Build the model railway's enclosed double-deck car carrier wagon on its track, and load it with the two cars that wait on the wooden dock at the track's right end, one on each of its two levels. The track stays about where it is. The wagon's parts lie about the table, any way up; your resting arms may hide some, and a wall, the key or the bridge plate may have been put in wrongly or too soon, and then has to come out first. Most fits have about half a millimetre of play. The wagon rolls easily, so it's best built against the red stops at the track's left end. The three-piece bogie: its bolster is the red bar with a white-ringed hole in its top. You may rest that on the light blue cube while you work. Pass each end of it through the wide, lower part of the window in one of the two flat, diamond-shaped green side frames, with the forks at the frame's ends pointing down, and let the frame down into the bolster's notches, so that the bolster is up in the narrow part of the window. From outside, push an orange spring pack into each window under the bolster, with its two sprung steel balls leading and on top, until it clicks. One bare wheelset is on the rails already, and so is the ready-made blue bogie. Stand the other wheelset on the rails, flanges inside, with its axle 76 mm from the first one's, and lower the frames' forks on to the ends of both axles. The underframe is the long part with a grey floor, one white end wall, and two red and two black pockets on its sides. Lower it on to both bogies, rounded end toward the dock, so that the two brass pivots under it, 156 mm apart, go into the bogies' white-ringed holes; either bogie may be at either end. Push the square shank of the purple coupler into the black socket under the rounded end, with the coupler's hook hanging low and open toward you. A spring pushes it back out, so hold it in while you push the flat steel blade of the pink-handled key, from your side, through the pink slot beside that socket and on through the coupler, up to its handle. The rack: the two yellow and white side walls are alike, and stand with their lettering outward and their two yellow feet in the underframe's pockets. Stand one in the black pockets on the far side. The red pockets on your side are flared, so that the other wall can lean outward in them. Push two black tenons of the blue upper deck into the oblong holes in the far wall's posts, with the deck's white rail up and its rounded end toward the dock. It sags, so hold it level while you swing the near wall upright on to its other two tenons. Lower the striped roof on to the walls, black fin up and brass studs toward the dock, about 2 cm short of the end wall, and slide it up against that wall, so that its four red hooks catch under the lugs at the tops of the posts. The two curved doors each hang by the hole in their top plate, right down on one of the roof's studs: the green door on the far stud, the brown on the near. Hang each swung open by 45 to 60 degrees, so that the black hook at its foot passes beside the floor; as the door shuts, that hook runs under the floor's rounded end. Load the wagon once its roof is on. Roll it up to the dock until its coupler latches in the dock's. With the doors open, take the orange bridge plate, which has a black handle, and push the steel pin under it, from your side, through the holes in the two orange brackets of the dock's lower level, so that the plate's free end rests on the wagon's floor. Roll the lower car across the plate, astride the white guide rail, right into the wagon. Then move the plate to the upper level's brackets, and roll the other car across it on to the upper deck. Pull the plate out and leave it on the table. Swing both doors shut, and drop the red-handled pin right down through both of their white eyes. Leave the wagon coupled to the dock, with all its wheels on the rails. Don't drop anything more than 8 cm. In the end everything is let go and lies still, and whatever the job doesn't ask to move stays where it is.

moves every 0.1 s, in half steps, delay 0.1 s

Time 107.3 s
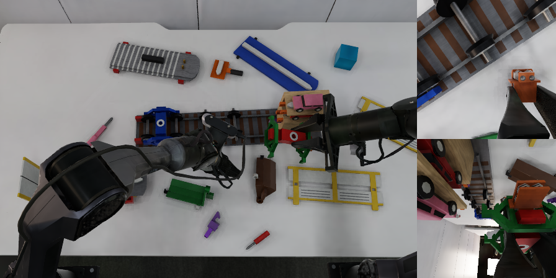C567 R548673325423563512491507401026 L502705323514597521587498450025

L478452519505504496490
L470460516503504497490
L465464509501506497490
L461466506501506497490
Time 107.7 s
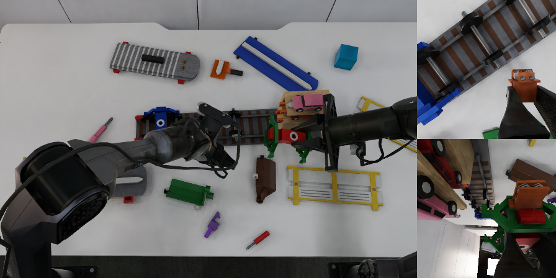C567 R548673325423563512491507401026 L499698327517596523586497449025

L460468503501506497490
L459468501501506497490
R487484510504496500490 L459470501502508495490
R473468523509494500490 L458470499502508495490
